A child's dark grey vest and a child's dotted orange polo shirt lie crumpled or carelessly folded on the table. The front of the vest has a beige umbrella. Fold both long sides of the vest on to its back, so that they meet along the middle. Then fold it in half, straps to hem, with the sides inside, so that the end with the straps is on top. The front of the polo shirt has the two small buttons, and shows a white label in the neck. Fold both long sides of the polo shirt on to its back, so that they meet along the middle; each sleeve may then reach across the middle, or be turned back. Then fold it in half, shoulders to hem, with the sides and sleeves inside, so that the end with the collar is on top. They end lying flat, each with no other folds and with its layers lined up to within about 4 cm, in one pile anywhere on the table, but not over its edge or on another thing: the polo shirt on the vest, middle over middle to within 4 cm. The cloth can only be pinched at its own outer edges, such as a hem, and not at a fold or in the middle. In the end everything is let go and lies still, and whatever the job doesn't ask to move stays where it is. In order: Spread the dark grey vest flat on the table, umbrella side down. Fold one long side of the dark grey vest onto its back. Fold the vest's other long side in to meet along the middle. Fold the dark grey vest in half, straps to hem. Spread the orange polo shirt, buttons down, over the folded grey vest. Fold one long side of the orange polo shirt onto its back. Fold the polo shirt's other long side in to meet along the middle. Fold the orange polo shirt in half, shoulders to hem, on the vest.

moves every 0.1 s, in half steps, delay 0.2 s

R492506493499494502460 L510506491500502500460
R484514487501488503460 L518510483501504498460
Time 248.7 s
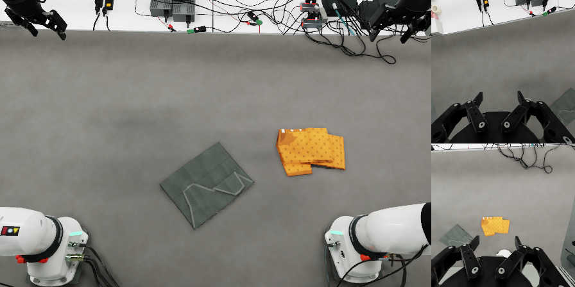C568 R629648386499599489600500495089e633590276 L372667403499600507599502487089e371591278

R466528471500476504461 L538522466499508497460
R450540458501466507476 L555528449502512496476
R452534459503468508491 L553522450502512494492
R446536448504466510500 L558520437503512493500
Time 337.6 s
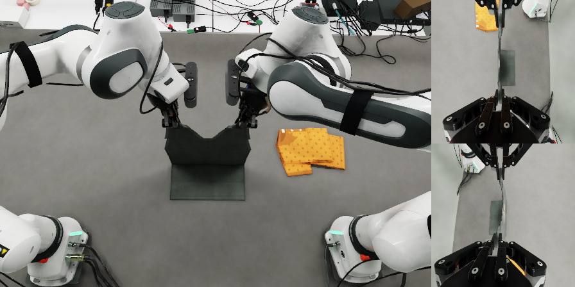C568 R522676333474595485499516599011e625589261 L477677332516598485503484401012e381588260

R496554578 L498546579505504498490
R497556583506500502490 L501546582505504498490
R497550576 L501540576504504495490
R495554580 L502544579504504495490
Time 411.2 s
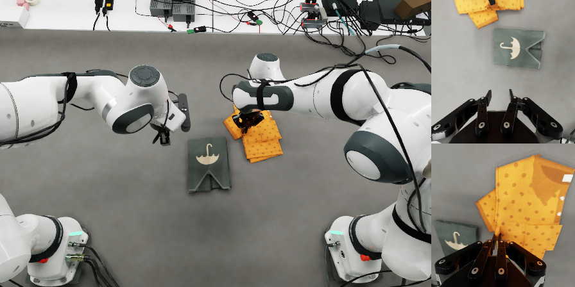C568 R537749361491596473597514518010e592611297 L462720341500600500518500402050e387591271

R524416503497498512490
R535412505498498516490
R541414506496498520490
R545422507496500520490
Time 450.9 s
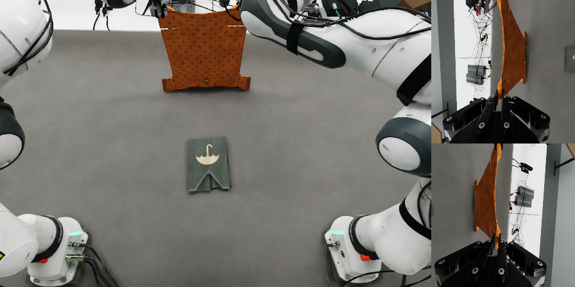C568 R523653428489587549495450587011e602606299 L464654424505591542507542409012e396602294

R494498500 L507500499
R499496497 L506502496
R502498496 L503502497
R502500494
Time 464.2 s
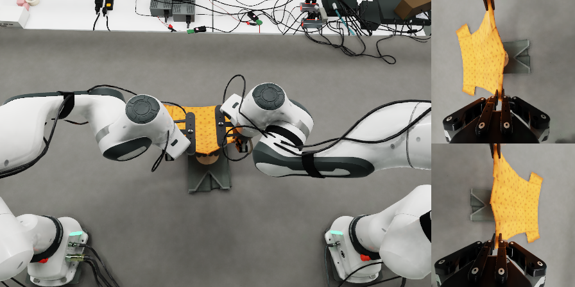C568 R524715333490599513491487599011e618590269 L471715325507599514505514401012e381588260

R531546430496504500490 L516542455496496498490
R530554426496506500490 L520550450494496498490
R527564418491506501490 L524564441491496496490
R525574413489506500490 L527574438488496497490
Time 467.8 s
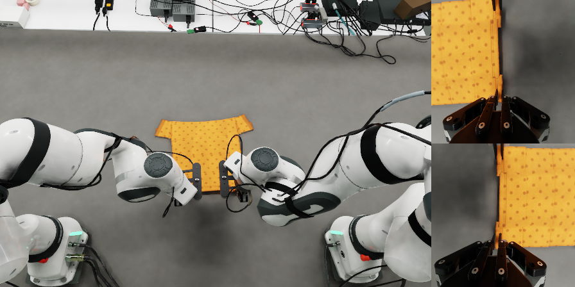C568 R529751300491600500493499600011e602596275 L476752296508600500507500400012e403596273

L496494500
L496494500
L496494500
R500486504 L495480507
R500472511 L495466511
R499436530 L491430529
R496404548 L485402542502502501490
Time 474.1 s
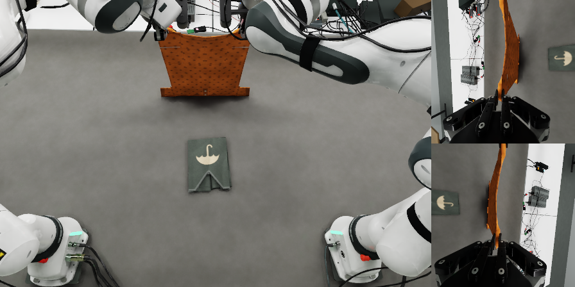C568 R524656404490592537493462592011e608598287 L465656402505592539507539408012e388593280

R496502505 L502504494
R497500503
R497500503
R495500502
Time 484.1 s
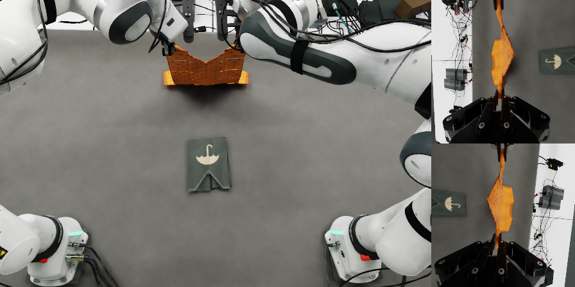C568 R523669398490596526491473596011e607599289 L470671395508596527506527404012e390595283

R513534415491504501490 L482520400490498503490
R513542415493504501490 L482528402493496501490
R512550412495504502490 L482538400495496502490
R509554413 L484542401496494500490
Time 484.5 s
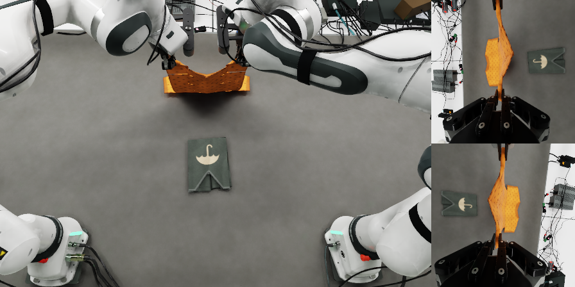C568 R524673386491598519491480598011e611595284 L470674383508597521505521402012e388592278

R508554417498504504490 L487542404498494499490
R508550423 L486536412501494498490
R505538439 L484526429501494498490
R505530450 L483520437501494498490
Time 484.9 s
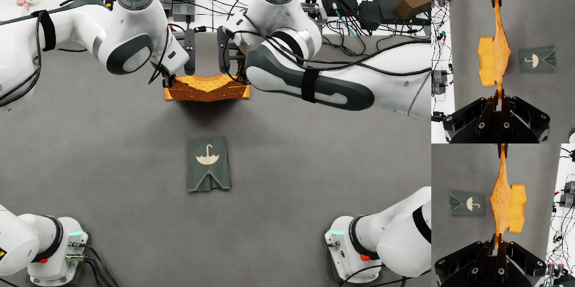C568 R525681374492598516492483598011e614593279 L471682372507598518504517402012e386591273

R504524458 L483514446501494498490
R504522465 L485510453503494499490
R502518468 L487508458503494499490
R501516472 L488506461503494499490
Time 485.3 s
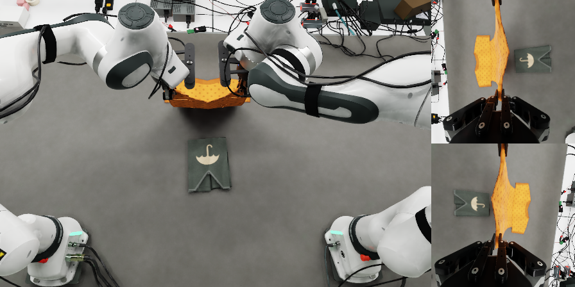C568 R526685368492598515492484598011e616592276 L471686365507598517504516401012e385590270

R498512478 L488502467503494499490
R499510480503502503490 L487500469503494499490
R499510480 L487500469503494497490
R499512480 L488500467503494497490
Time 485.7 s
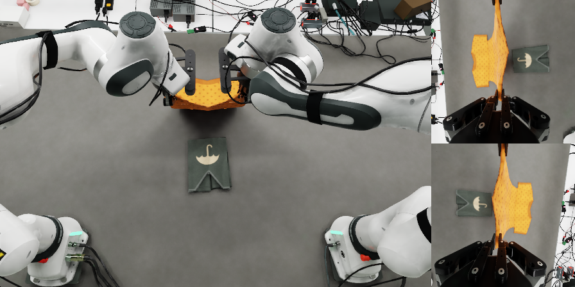C568 R527687365491599515492484598011e617591274 L471688362507598516504516401012e384590269

R498510484 L487498469503494497490
R496506488505502504490 L485496472503494499490
R496502490505502504490 L485492479503494499490
R496500494505502504490 L486492481503494499490
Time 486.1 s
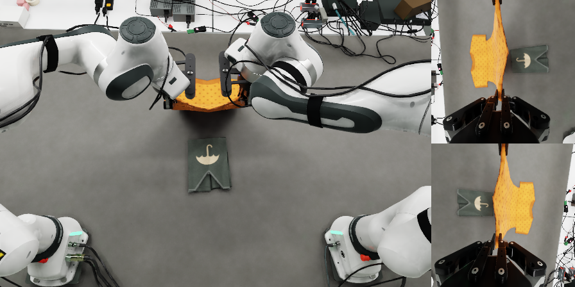C568 R527688363492599515491485598011e617591274 L471689360507598516504516401012e384590268

R496500494505502504490 L485492483503494499490
R496500494505504504490 L485492483503494499490
R498502495 L487492484503494499490
L490492487
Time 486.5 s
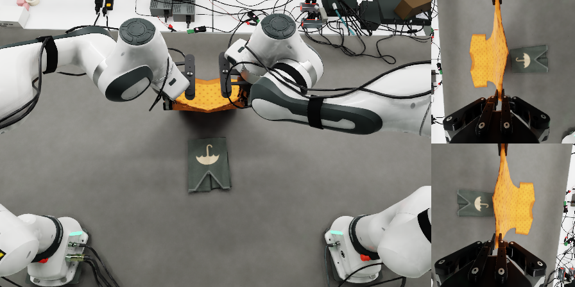C568 R526688362491598515492484598011e618591273 L470689359507598516505516401012e383589267

R504500502 L494494493
R505500504
R504500506 L500502504
R503500508 L501504507
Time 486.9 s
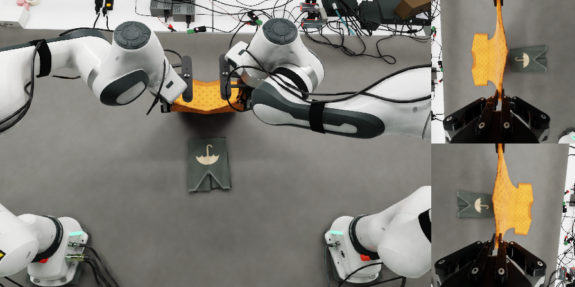C568 R526688361490598516493483598011e618591272 L469688357507598518507517402012e382589264

R501500507 L503504508
R500500504 L503504508
R500500504 L504504506
L504504506
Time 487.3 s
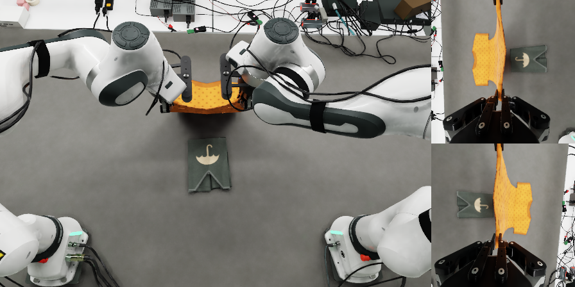C568 R526688362490598516494483598011e619591272 L469688357507598518508517402012e381589264

L505504504
L507504505
L507504505
L504504506
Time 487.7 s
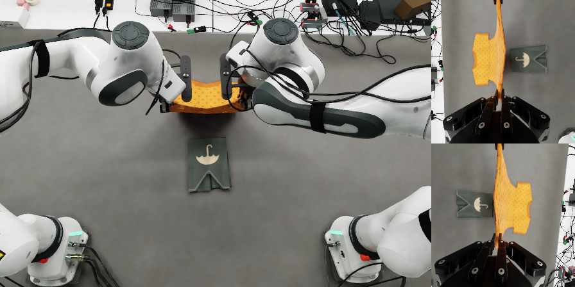C568 R527688362490598517493482598011e619591272 L469688357507598518508517402012e381589264

L504502506
L502498505
L502496505
L501496503
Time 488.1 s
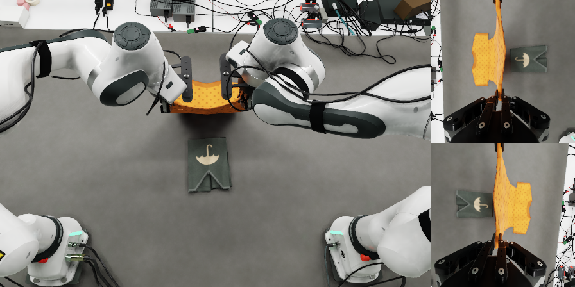C568 R527688362490598517493482598011e619591272 L469688358507598517508517402012e382589265

hold
hold
hold
hold
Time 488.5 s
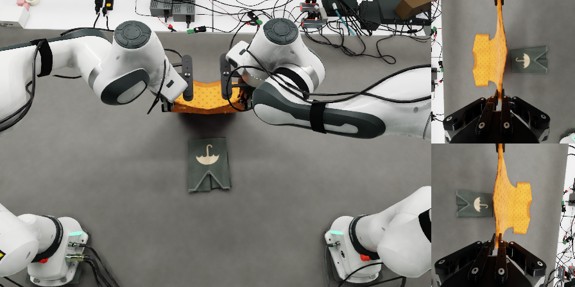C568 R527688362490598517493482598011e618591272 L470688358508598518508517402012e382589265

R498504488 L497504486
R499508476 L498508473
R502514447 L501514444
R506522421498498499490 L501522418
R511522420 L496520420
R515520409 L493516411
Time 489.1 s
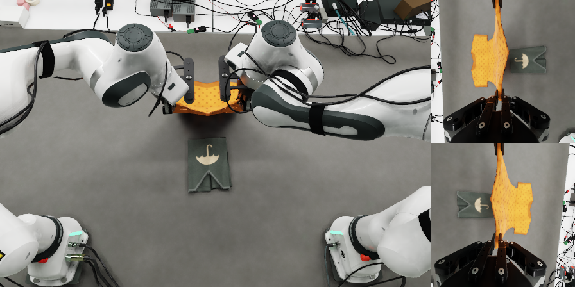C568 R525690358491598516494483598011e619590271 L471690354507598516506516401012e382589264

R520516404 L489512405503498497490
R521514411 L486508412
R522516403499500502490 L485510405
R524518399 L485512399502496496490
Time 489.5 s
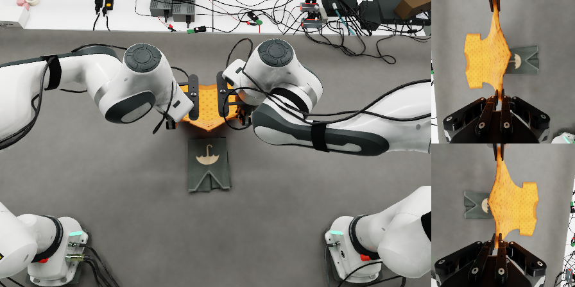C568 R525693347491598515493484598011e621590267 L473694343506599515505515401012e381588261

R522516410 L485510410502496496490
R519530411 L487524410500496494490
R518542412 L490538414500496494490
R519542428 L488538428500494494490
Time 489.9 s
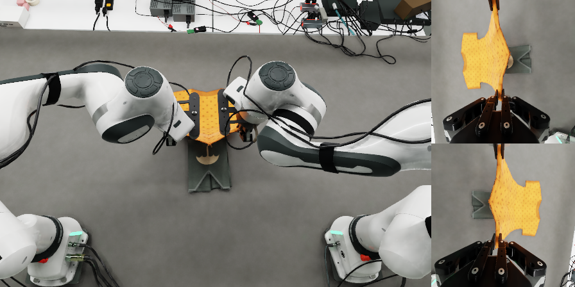C568 R526696335492599515493485599011e624589263 L474697331505599515504515401012e379588256

R518558440 L486554438500494496490
R516570450497500503490 L488566450500494496490
R515576457 L488574456498494495490
R511586457 L492586456498496495490
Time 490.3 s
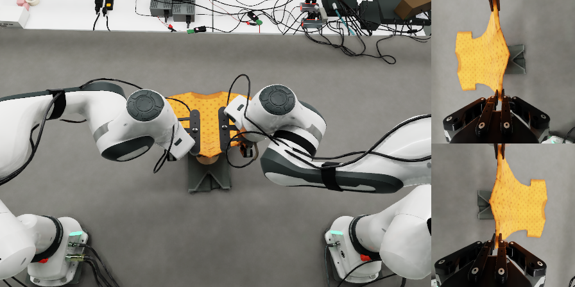C568 R527704327491599515493485599011e625588261 L474704323506599515505515401012e379588255

R505594455494500500490 L497594455495496496490
R504596454494500500490 L500596457495496496490
R501598451491500501490 L502596453493496497490
R501598449489500500490 L503594451490496498490
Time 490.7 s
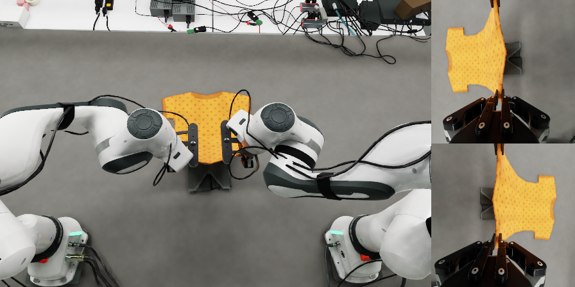C568 R529716321491599513493487599011e622589263 L473716317507599513505513401012e382588257

R503588450489500500490 L500586452490498498490
R504586443485500500490 L502584447488498497490
R502584436483502500490 L502582442486496497490
R502570442482502501490 L501568449488496497490
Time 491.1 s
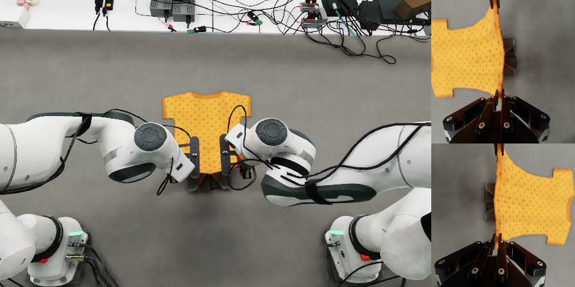C568 R529729316492599509492491599011e616590267 L474729311507599508505507400012e387590263

R501570444484502502490 L501566451489494495490
R503566451488502502490 L502562453491494496490
R504560458490500503490 L500556459493494497490
R504556463493500501490 L498552462495496496490
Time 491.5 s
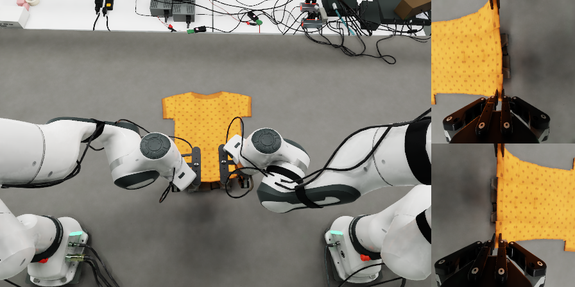C568 R528738309492600503493497600011e611592271 L475739305507600502505502400012e393592269

R505550467493502501490 L498544469
R505542472495502502490 L495538474
R504536474 L495532481
R505530476 L493526484
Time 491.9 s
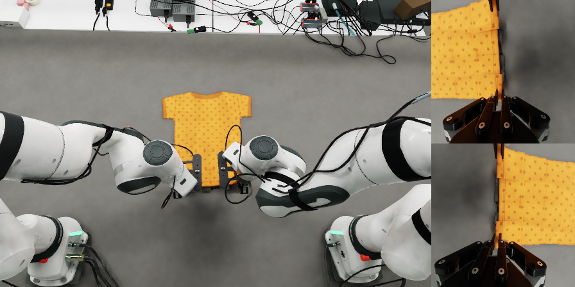C568 R528745306492600501492499600011e606594274 L476746301508600500505499400012e397594273

R506524479 L492520488
R508522481 L494518489
R509522482 L494518489
R509524482 L494518489
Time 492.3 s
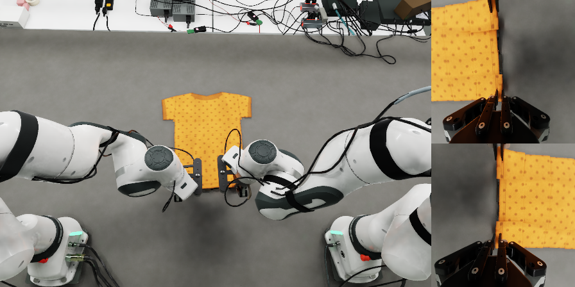C568 R528748304492600500492499600011e604596275 L476749299508600500505499400012e400595275

R510522485 L494516489
R510518487 L493512491
R510514491 L492506493
R511510494 L493502495
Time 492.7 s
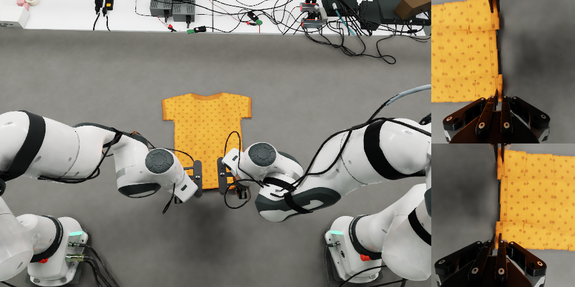C568 R528750302491600499492500600011e602596276 L476751298508600500505500400012e401596276

R511508494 L493500495
R511508494 L493500495
R510506496 L493500497
R508504497 L493500497
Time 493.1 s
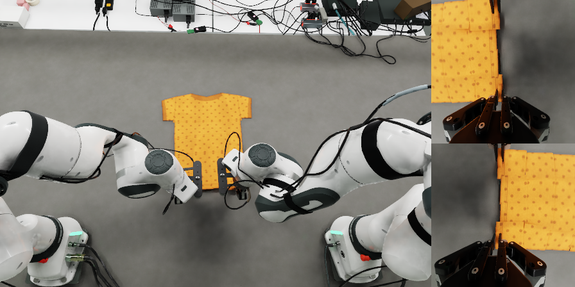C568 R528751302491600499492500600011e602596276 L476752298509600500506500400012e401596276

R505502498 L496498500
L497496501
L499496502
L499494502
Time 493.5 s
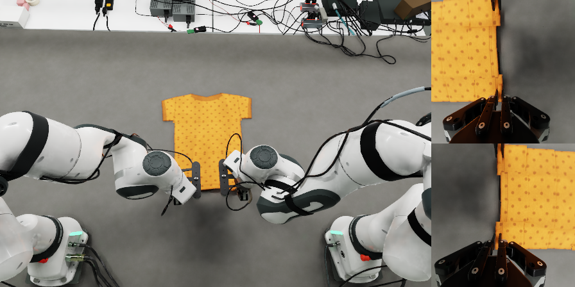C568 R529752302492600500492500600011e602597276 L475752297509600500507500400012e401596276

L499494502
L499494502
L499494502
L499494502
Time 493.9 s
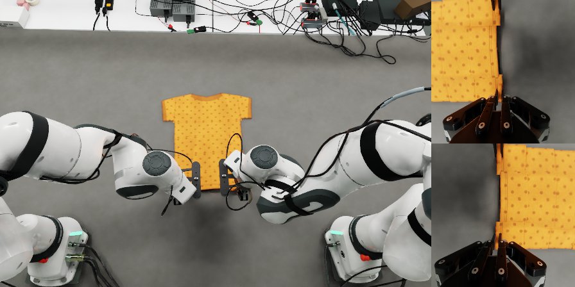C568 R529752301491600499493500600011e602597276 L475752297509600500507500400012e401596276

L499494502
L499496502
L497496501
hold
hold
